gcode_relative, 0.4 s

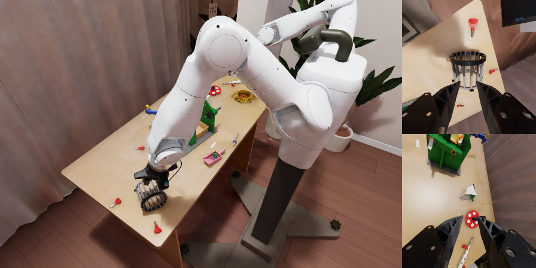R 470 -321 222, 54 32 -78, 84 -16 52, 29. L 378 437 141, 35 4 -94, 44 87 20, 35. Camera -54 745 856, 41 -59 -69, -82 -57 0

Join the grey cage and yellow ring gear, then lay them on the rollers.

T1 G91 G1 X0.0 Y0.0 Z0.0 A0.0 B0.0 C0.0 S29.0
T2 G91 G1 X6.1 Y0.9 Z-17.2 A0.0 B0.1 C-0.1 S34.5
